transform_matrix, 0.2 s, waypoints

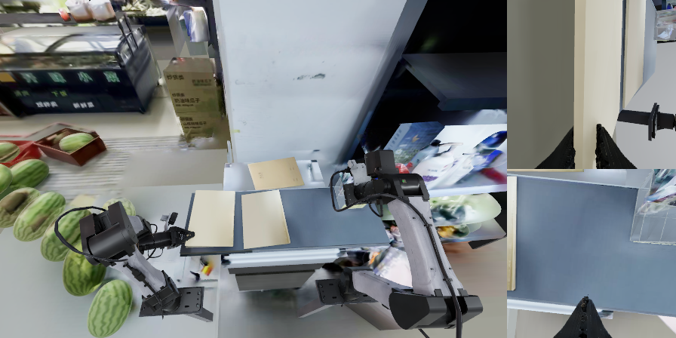R 247 -308 266, 44 4 -90, 9 -100 0, 0. L 227 269 39, 28 -86 -43, -10 -47 88, 13. Camera -115 36 885, 62 -4 -78, -5 -100 0
right matrix: 0.892 0.089 0.443 0.247 0.078 -0.996 0.042 -0.308 0.445 -0.003 -0.895 0.266; gripper: 0.000
left matrix: 0.954 -0.098 0.283 0.227 0.207 -0.468 -0.859 0.269 0.216 0.878 -0.426 0.039; gripper: 0.013

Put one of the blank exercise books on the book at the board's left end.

right matrix: 0.892 0.089 0.443 0.247 0.079 -0.996 0.042 -0.308 0.445 -0.002 -0.895 0.266
left matrix: 0.956 -0.101 0.274 0.225 0.194 -0.481 -0.855 0.269 0.218 0.871 -0.440 0.033
